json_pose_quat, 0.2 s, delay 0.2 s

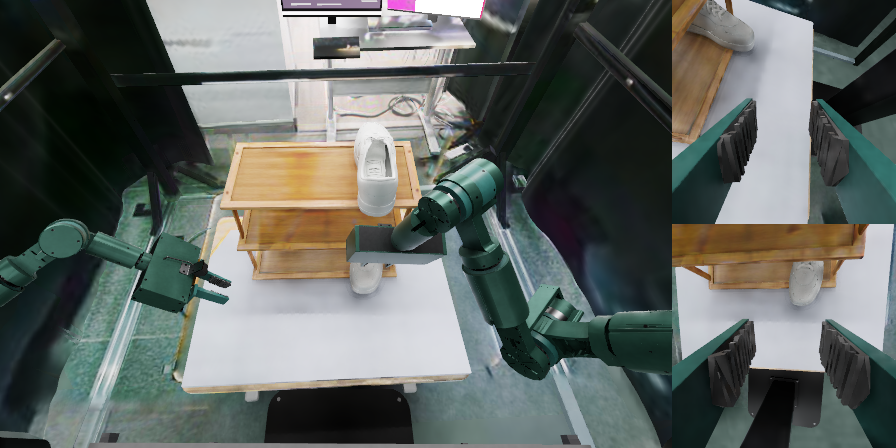R 386 -76 369, 30 15 -94, 4 -99 -14, 44. L 356 262 281, -6 -72 -69, -96 -14 23, 37. Base. Camera 61 0 954, 58 1 -81, 0 -100 -1
{"right": {"position": [0.386, -0.076, 0.369], "rotation": [0.073, -0.985, -0.010, -0.154], "gripper": 0.044}, "left": {"position": [0.356, 0.262, 0.281], "rotation": [0.327, 0.724, -0.568, 0.215], "gripper": 0.037}, "base": [0.000, 0.000, 0.000]}

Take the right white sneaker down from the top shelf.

{"right": {"position": [0.398, -0.070, 0.472], "rotation": [0.080, -0.982, -0.019, -0.168], "gripper": 0.037}, "left": {"position": [0.259, 0.228, 0.270], "rotation": [0.381, 0.645, -0.657, 0.084], "gripper": 0.036}}
